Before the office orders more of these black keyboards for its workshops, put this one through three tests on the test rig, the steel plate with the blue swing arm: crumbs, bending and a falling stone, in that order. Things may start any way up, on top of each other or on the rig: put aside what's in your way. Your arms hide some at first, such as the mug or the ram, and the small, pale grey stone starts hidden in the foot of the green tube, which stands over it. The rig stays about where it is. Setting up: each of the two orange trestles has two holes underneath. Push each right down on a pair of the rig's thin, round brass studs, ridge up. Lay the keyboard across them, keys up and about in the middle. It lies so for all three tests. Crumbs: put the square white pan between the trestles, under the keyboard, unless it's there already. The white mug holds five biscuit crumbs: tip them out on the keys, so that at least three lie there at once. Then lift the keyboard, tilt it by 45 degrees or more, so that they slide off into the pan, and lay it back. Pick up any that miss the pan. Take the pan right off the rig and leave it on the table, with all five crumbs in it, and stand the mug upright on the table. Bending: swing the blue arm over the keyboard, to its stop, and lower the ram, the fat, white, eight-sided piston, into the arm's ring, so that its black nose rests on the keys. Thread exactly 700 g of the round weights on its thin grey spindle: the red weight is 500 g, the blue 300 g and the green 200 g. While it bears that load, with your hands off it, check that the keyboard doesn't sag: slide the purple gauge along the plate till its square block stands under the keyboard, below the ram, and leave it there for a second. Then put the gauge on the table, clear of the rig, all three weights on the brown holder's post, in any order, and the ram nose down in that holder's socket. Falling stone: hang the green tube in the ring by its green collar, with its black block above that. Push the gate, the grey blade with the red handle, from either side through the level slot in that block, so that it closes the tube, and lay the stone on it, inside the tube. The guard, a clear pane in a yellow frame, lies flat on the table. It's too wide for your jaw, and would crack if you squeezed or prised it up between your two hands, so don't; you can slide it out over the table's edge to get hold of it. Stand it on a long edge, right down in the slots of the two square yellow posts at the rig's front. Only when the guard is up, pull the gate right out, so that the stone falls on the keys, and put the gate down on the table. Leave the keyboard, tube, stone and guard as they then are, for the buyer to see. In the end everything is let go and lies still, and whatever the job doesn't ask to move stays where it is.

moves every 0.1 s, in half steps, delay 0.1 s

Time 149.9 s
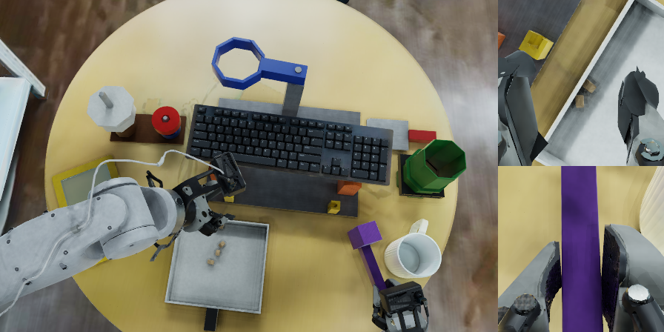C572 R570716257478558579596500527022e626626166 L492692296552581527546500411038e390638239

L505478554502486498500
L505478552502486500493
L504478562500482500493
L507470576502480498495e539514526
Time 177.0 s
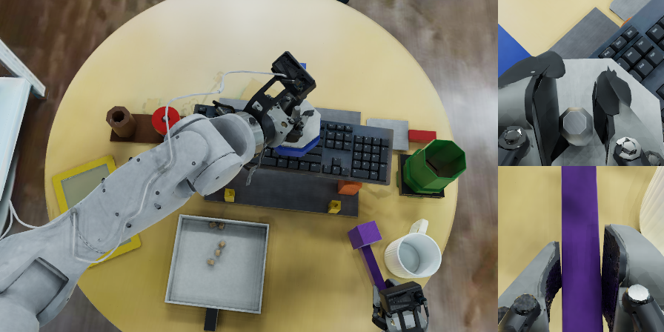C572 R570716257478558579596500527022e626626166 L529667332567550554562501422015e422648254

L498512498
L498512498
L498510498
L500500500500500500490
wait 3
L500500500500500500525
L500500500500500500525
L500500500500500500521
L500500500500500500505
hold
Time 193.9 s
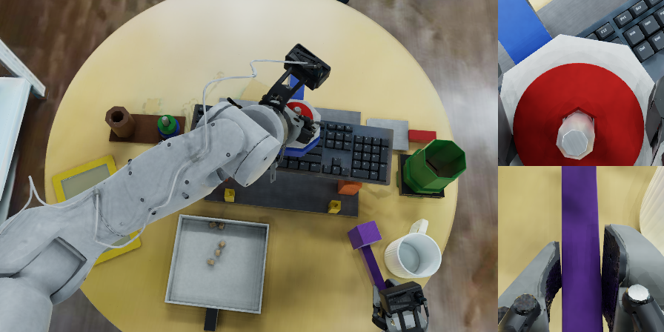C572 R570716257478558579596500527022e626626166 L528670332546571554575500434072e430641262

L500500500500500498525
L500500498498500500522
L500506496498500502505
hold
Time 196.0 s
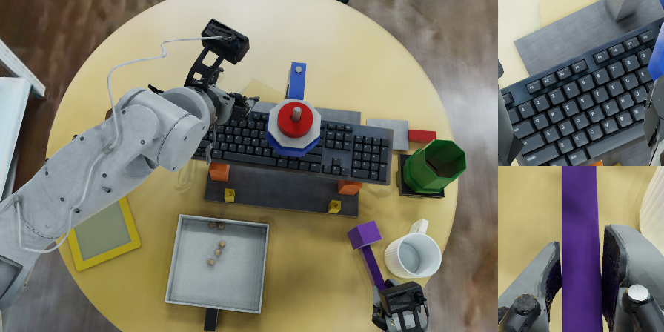C572 R570716257478558579596500527022e626626166 L496665340537570561586500449070e410638256

L441550514498492500500
L441552514498492502500
L439552514498490502500
L441550512500490500500
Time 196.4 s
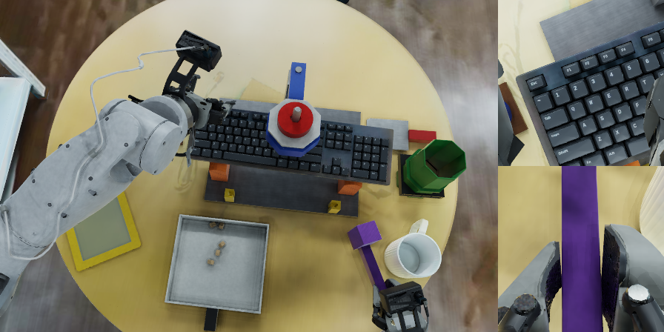C572 R570716257478558579596500527022e626626166 L485674342533570563589500454070e404640251

L439550512500490500500
L439552512498490500500
L439552514498490500500
L439550514498490500500
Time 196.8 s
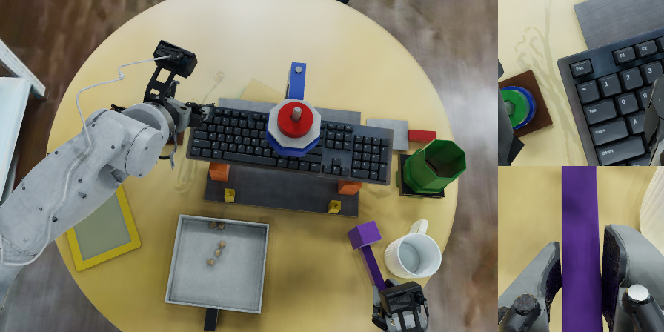C572 R570716257478558579596500527022e626626166 L473684345529570565591500460070e400642247

L439550512498490500500
L443546512498492500500
L460532506
L468526505500494500500e499510488
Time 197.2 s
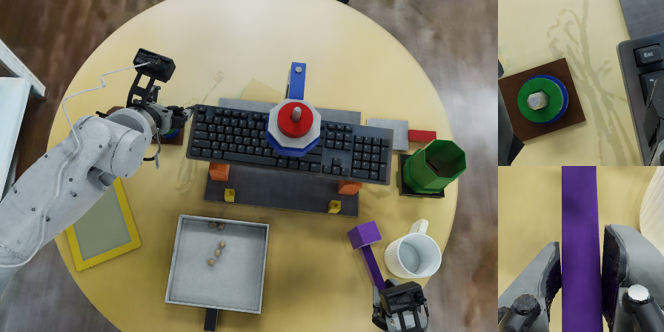C572 R570716257478558579596500527022e626626166 L463692347525571566594499465070e398643243

L471522507e501512488
L472526505498496500500
L478520504
L484514504500496500500
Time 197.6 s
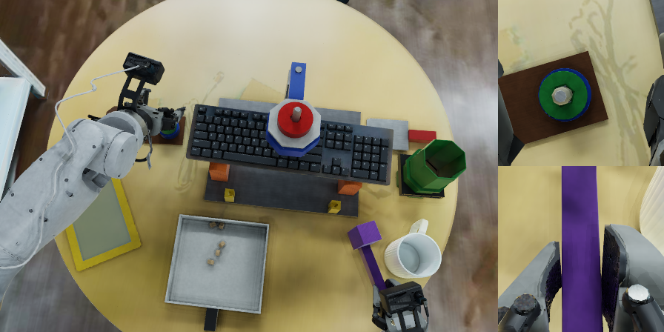C572 R570716257478558579596500527022e626626166 L457697349523571567595499467070e398645241

L486512503
L486510503
L486510503
L488510503500498500500
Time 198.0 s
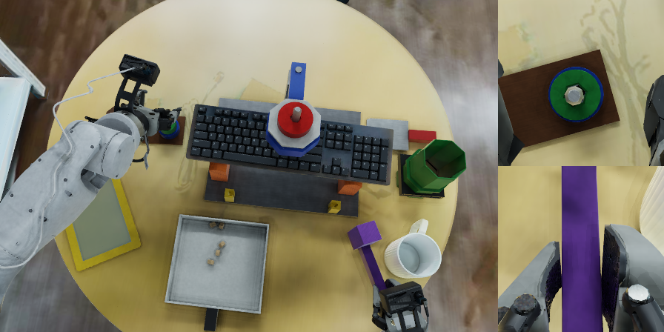C572 R570716257478558579596500527022e626626166 L455699349523571567595499469070e398645241

L486510501
L490506501
L494504501
hold
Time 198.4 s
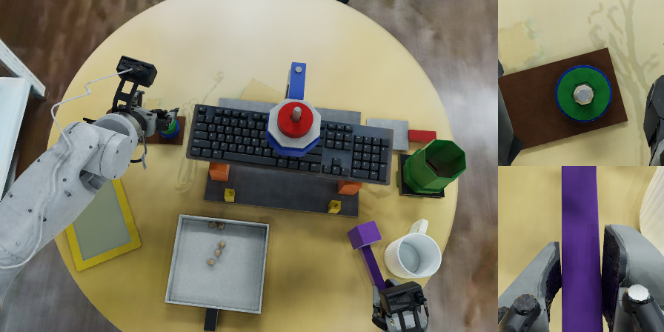C572 R570716257478558579596500527022e626626166 L453701350522571567595499470070e398646241

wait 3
L501528506
L503554510
L507558505
L506548503
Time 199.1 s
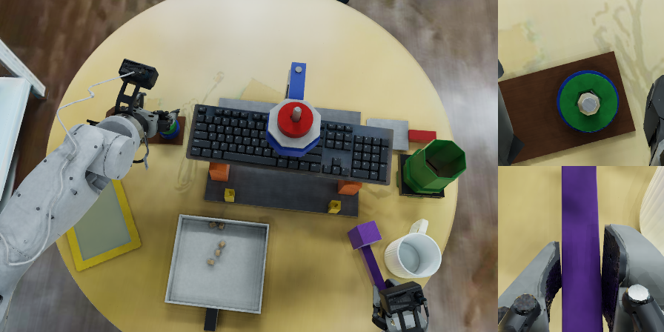C572 R570716257478558579596500527022e626626166 L453707351522570568595499470070e400647241

L505540506
L504536504
L504526504
L504520504
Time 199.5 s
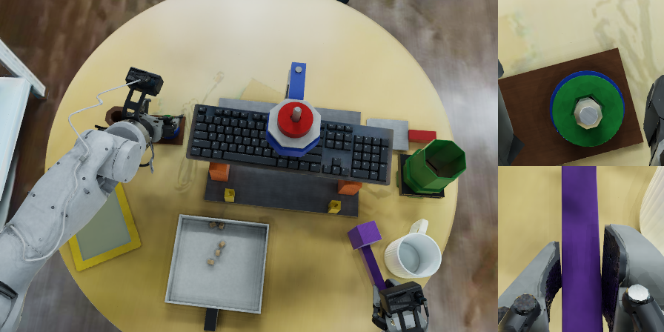C572 R570716257478558579596500527022e626626166 L453715352522571567595499470070e404649242

L505516506
L504514504
L504514504
L504514504
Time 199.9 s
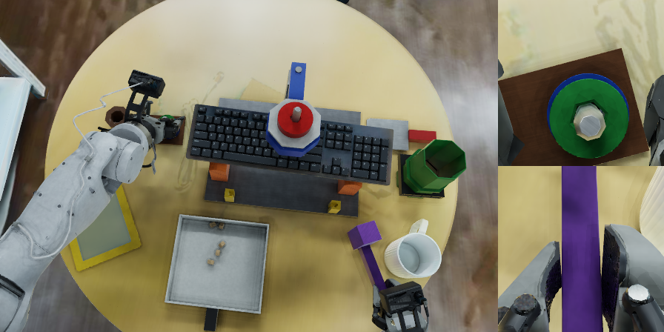C572 R570716257478558579596500527022e626626166 L454718353522571567595499470070e406650242

L504514504
L504508504
L504504502500502502460
L504498502500502502460
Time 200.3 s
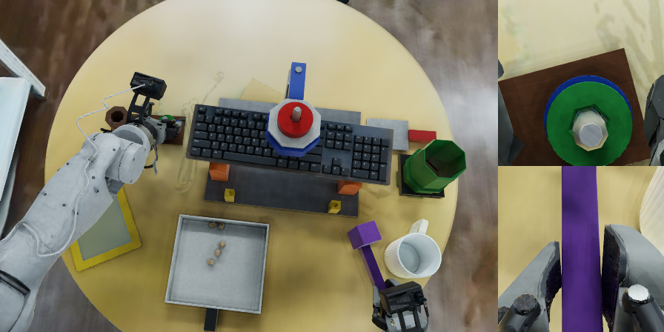C572 R570716257478558579596500527022e626626166 L454720353522571567595500470058e407651243

L504498500500502500460
L498498502500500500460
L498498502500500500460
L498500502500500500460
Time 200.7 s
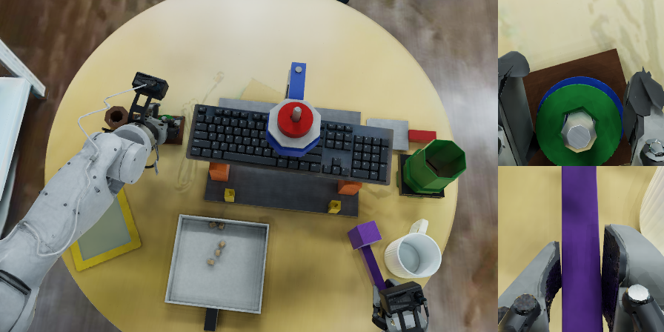C572 R570716257478558579596500527022e626626166 L455720353522571567595499469047e407651243

L500498500
L500498500
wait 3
L500480502
L501460506
L499442508
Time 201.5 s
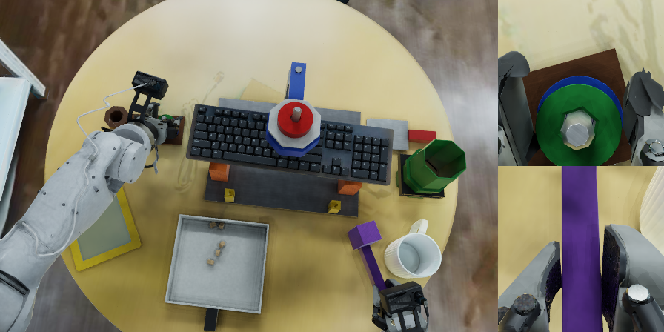C572 R570716257478558579596500527022e626626166 L454718353522572566595500469047e406650243

L501434506
L504430504
L508428503
L538424494502504500490
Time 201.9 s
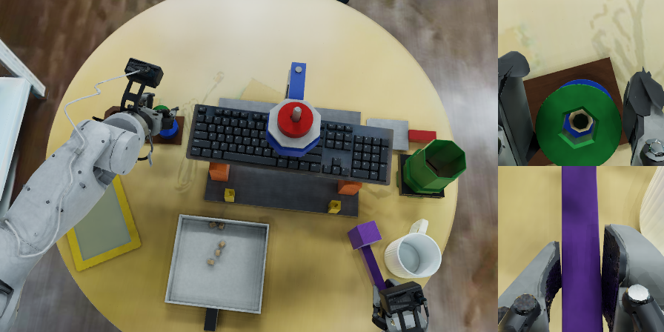C572 R570716257478558579596500527022e626626166 L454705353522572566595500469047e403647244

L567420488502508500490
L587418482504512498490
L590420479502512498490
L590422477502512498490
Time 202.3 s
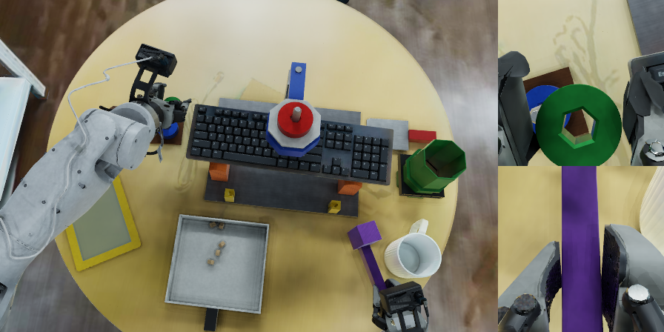C572 R570716257478558579596500527022e626626166 L467691350525572565593500465047e403644247

L592420479502512498490
L590420479502512500490
L590420479504512500490
L590420479504512498490e543494530
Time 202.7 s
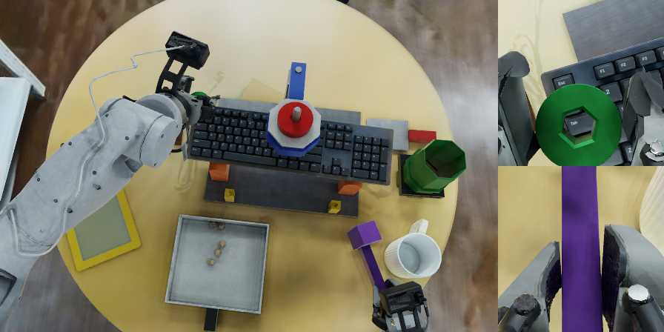C572 R570716257478558579596500527022e626626166 L482678346529572564591500459047e407642252

L590420477502512498490e547492534
L590418477502512498490
L588418479502512500490
L590424477502512500490
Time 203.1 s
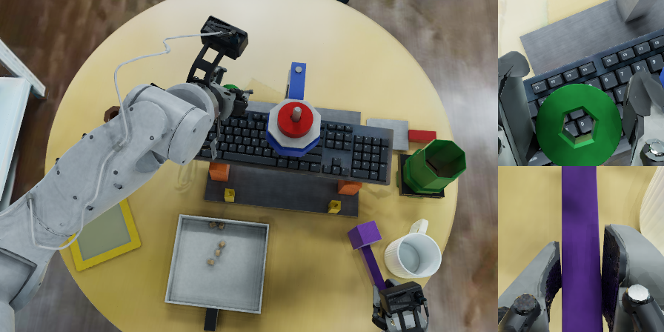C572 R570716257478558579596500527022e626626166 L500661340534572561587500451047e417639259

L592426477502512498490
L584450480502512500490
L571474483502510500490
L555490485500506500490
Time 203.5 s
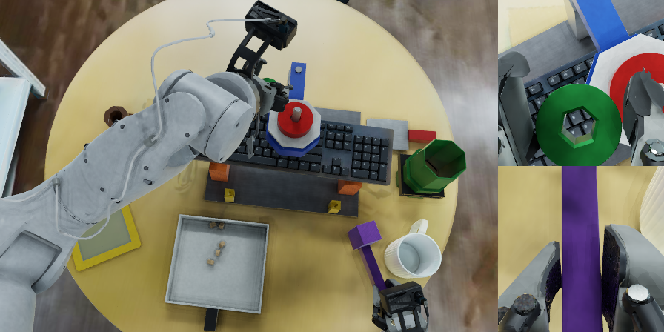C572 R570716257478558579596500527022e626626166 L516651336539571559583500445047e426634265

L543492488500504500490e517478514
L533492491e509476513
L524500496502504500490
L520508496
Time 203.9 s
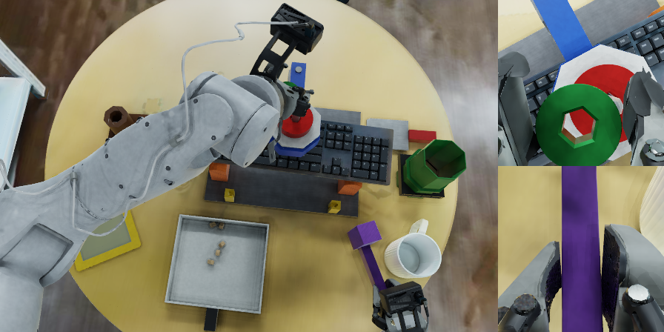C572 R570716257478558579596500527022e626626166 L522651335540571558583500444047e430632267

L519510492
L517510492500504500490
L516510494
L516510494e502492504
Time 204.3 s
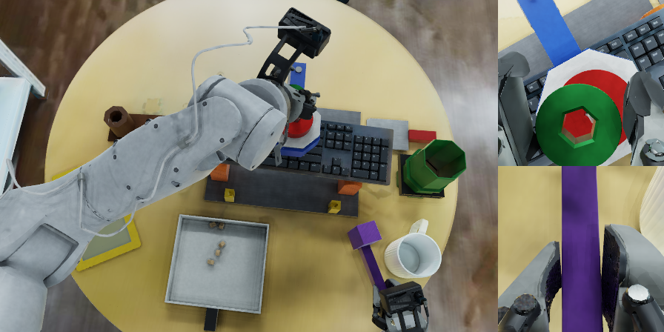C572 R570716257478558579596500527022e626626166 L525652334541571557582499442047e431632267

L518510494e503490506
L510504497
L504500500
L504498498
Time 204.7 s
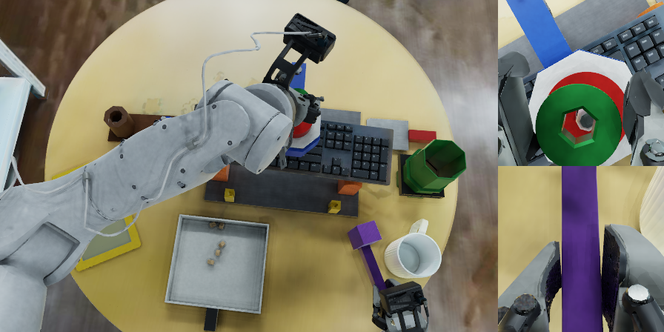C572 R570716257478558579596500527022e626626166 L526654334541571557582500442047e431631267

L504498500
L504498500
L504498498
L504498498
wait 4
L502506496500502502490
L501510494498504504490
L501510492
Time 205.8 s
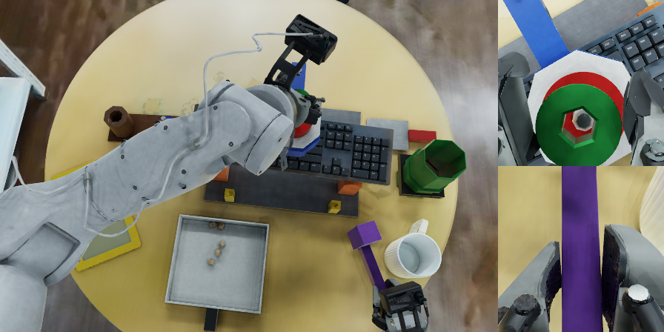C572 R570716257478558579596500527022e626626166 L527655333541571557581500441047e431631267

L502512496
L500516498
L498516500
L498516500
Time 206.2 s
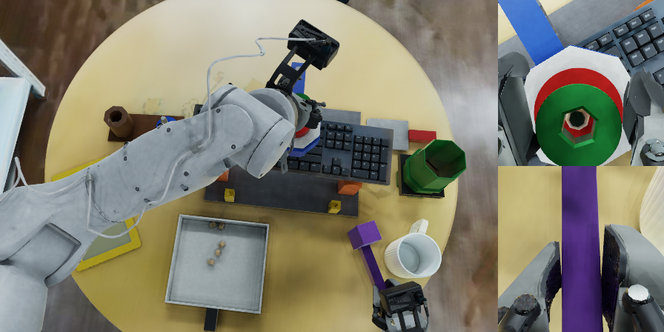C572 R570716257478558579596500527022e626626166 L528657332541572556580500440047e431632267

L498516500
L498518500e496498500
L498518500e496498500
L496520498
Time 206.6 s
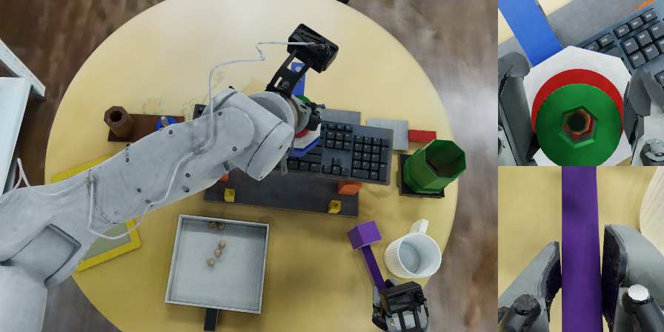C572 R570716257478558579596500527022e626626166 L528659332541572556580501440047e431632267

L496516500
L496518500
L496520500
L496518500
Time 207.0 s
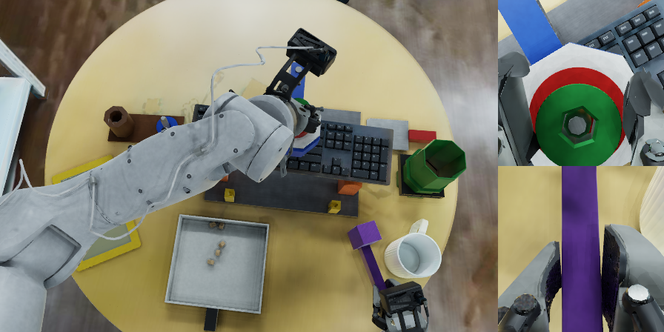C572 R570716257478558579596500527022e626626166 L528661332541572556580500440047e431633267

L496518500
L496518500
L496518500
L496512500
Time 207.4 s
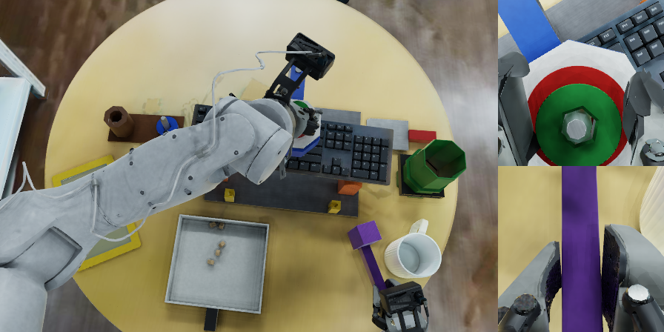C572 R570716257478558579596500527022e626626166 L528664332541572556580500440047e431634266

L496508500
L496504500
L496504500
L498504500
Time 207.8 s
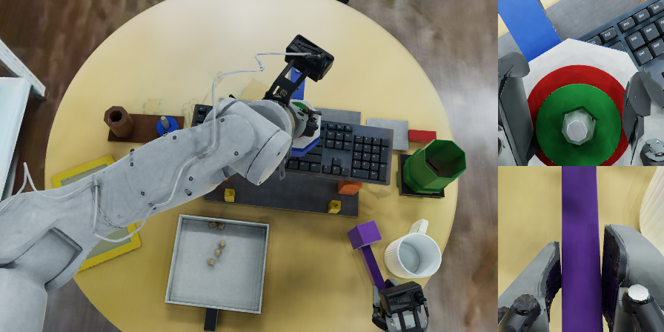C572 R570716257478558579596500527022e626627166 L527665332541572556580500440047e431634266

hold
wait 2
R472504505500502500490 L500500500500500502525
R442506508 L500500500500500502525
R438502508 L500500500500500500522
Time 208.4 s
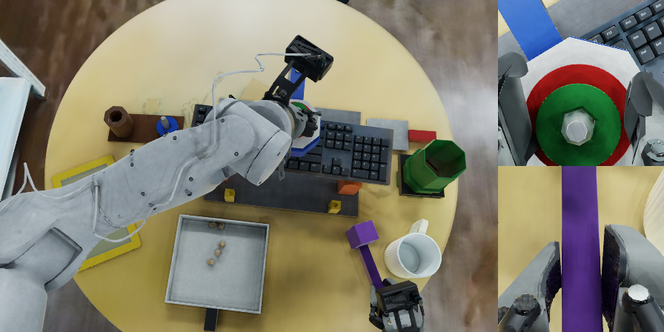C572 R567717257479558579596499527022e624630165 L527665332541572556580501440057e431634266

R441500510500502504490 L502500500500500500505
R435504510500504502490
R441500510
R439500514
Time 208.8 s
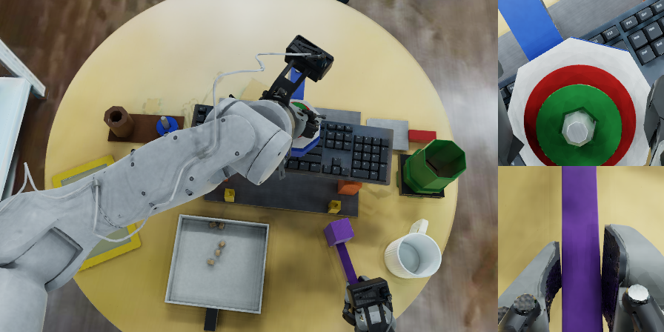C572 R553718258479558579597501525022e617643162 L527665332541572556580501440070e431634266

R436504520
R449504515
R466504521502502500490 L496470496
R469506529 L493440491
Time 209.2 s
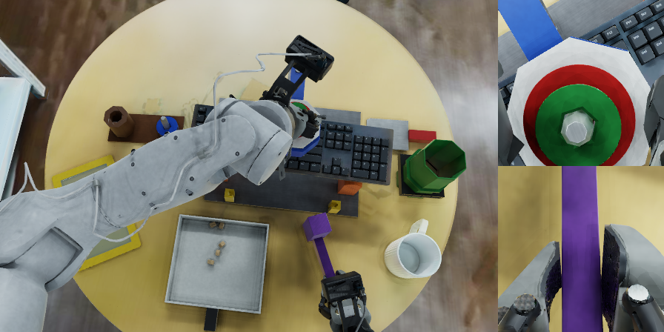C572 R544719262480558579597500524022e610652163 L527664332540573555580501440070e431633266

R465504531 L493430495
R475502535 L494434497
R485502532 L491442495
R489500529 L494446497
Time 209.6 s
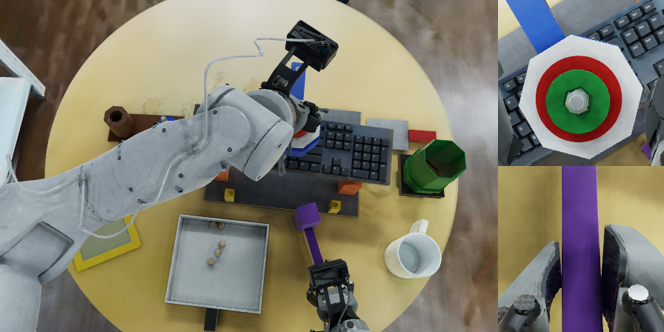C572 R539720268481557579597500524022e606658166 L526652330540573556580501440070e430628268

R492502525 L494456497
R494502517 L496470498
R496502516 L496484500e489476507
R494502517 L498496500e486478505
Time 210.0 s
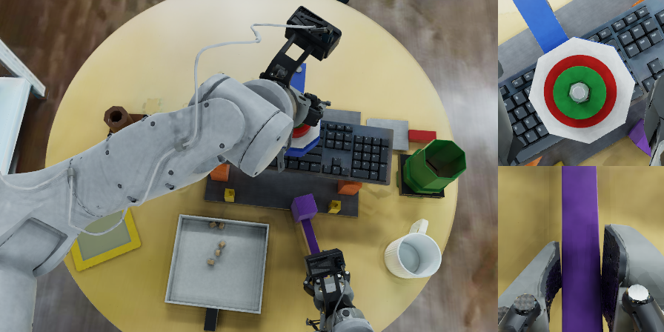C572 R538720272480557580597500524022e604660169 L526646329541573555580500440070e429625270

R494500519 L496498504
R494500517
R495502515
R495502515
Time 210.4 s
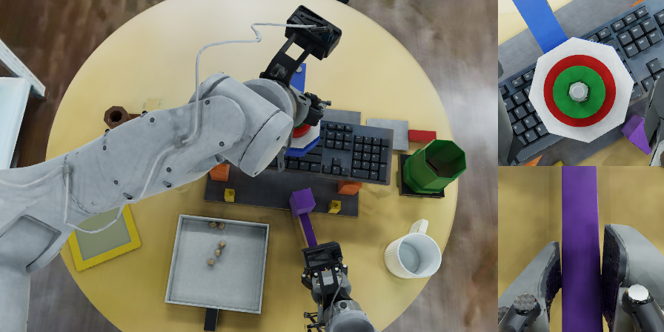C572 R537721275481557580597500524022e602662171 L525646329541572556580501440070e428623270

R495502513
R495500511 Le490484503
R496500504 Le492484503
L496498502
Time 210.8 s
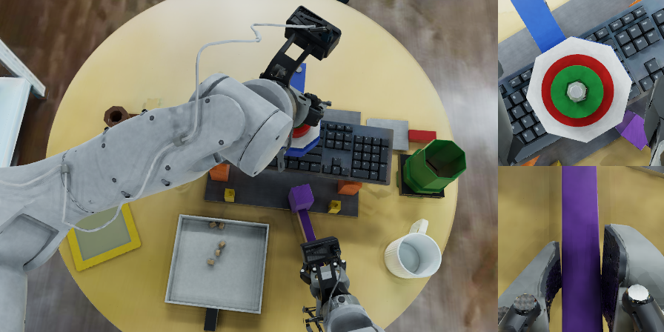C572 R537721277481557580597500524022e601663172 L525646329541572556580501440070e428622271

hold
hold
hold
hold
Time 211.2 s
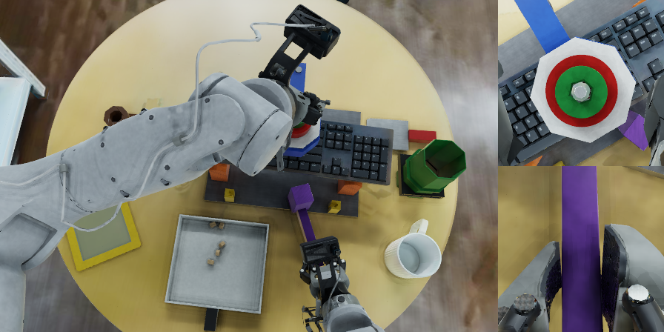C572 R536721277481557580597500524022e601663172 L525646329540572556580501440070e427621271

hold
hold
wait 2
R502506500
R502512498
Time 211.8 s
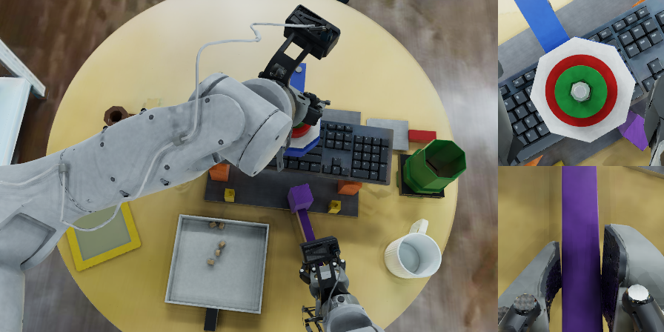C572 R536721277480557580597500524022e601663172 L525646329540572556580501440070e427621271

R502514496498502502490
R499514494
R498508502
R499504510
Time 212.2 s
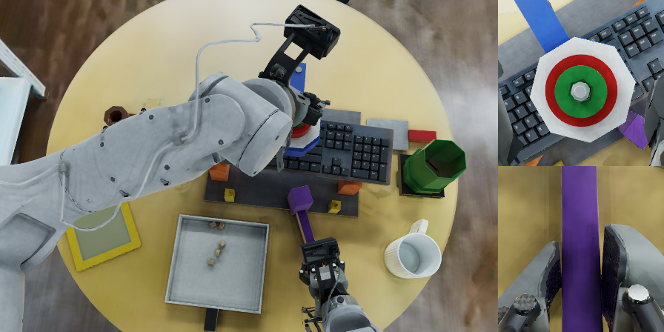C572 R536723277480557580597501524022e601663172 L525646329540572556580501440070e427621271

R499502512
R499502512
R497502512
R497502512
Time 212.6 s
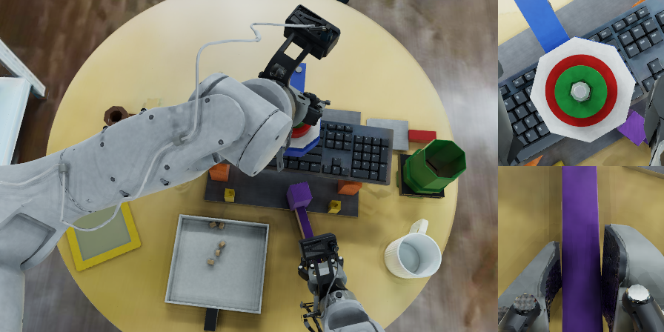C572 R536723279480557580597501523022e600664173 L525646329540572556580501440070e427621271

R497502512
R497502512
R497502510
R497500510
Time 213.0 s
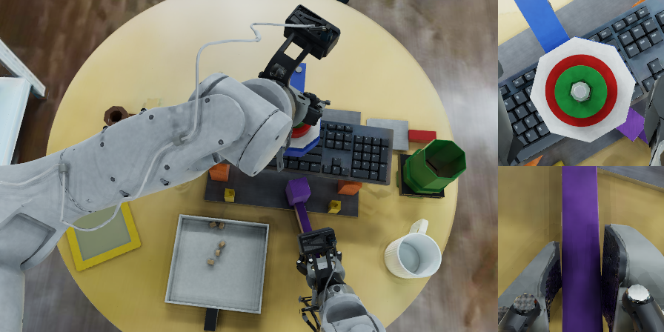C572 R535723282480557580597501523022e598665175 L525646329540572556580501440070e427621271

R497500512
R497502512
R497502512
R497500512
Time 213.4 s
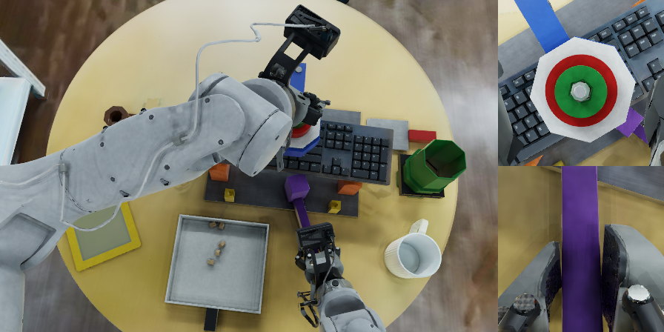C572 R535723284480557579597501523022e597666177 L525646329540572556580501440070e427621271

R499500510
R497500512
R497502512
R497500512
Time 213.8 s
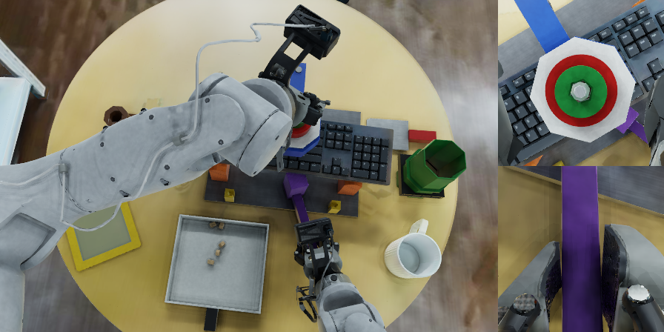C572 R534723287480558579597501523022e596667179 L525646329540572556580501440070e427621271

R497500512
R497500512
R497500512
R497500512
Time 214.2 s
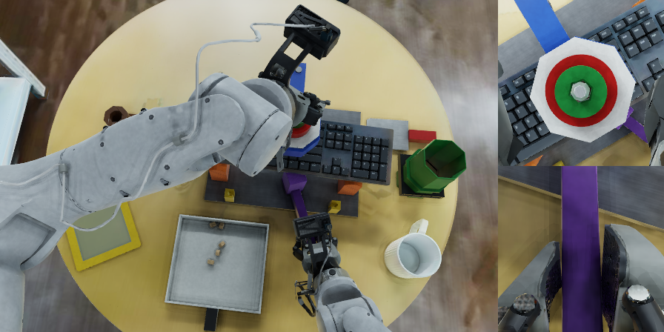C572 R534723289481558579597501523022e595668180 L525646329540572556580501440070e427621271

R495500513
R497500512
R497500512
R497500512
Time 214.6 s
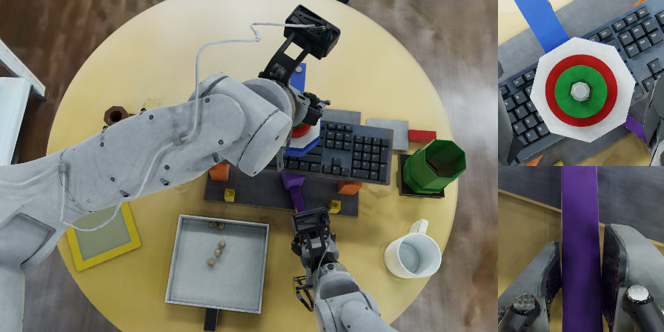C572 R533723291481558579597501523022e594668182 L525646329540572556580501440070e427621271

R497500512
R497500512
R497500512
R495500513
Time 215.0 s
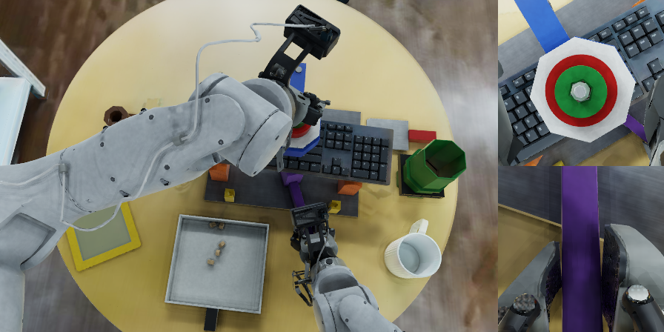C572 R532723294481558579597500523022e593669184 L525646329540572556580501440070e427621271

R495500513
R497500512
R497500512
R497500512
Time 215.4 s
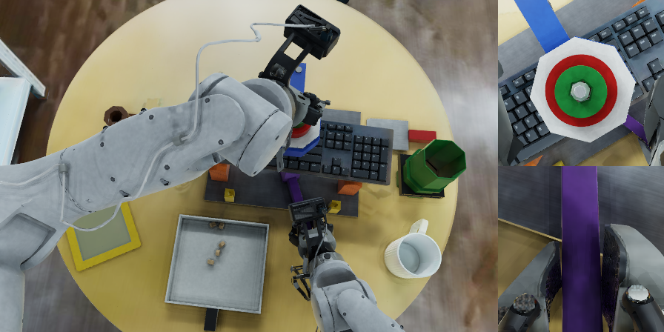C572 R532723296481558579597500523022e592670186 L525646329540572556580501440070e427621271

R495500515
R497500512
R497500512
R497502512
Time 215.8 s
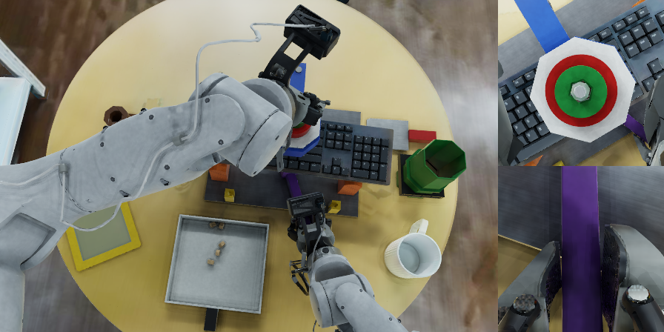C572 R531723299481558579597500523022e591670188 L525646329540572556580501440070e427621271

R497500512
R497500512
R495500513
R495500513
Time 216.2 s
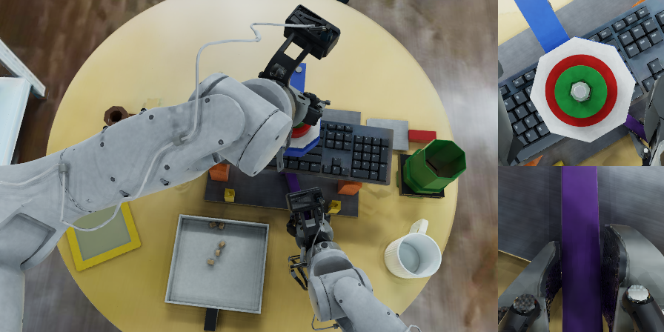C572 R530723302481558579597500523022e589671190 L525646329540572556580501440070e427621271

R497500512
R497500512
R497500512
R499500506
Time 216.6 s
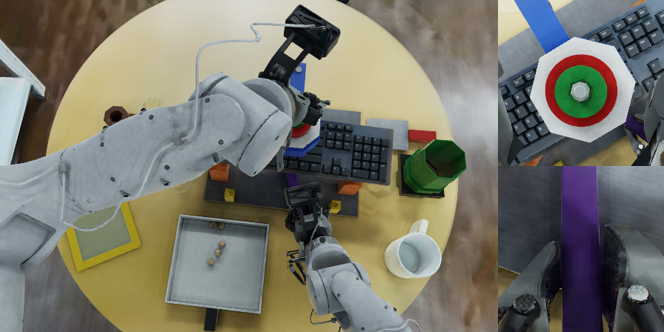C572 R530723304481558579597500523022e588671192 L525646329540572556580501440070e427621271

hold
hold
hold
R500502500500500500517
R500502500500500500517
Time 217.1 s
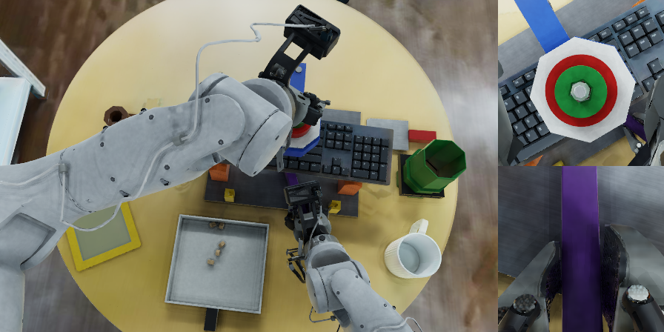C572 R530723304481558579597501523022e588671192 L525646329540572556580501440070e427621271

R500500500500500500514
hold
hold
hold
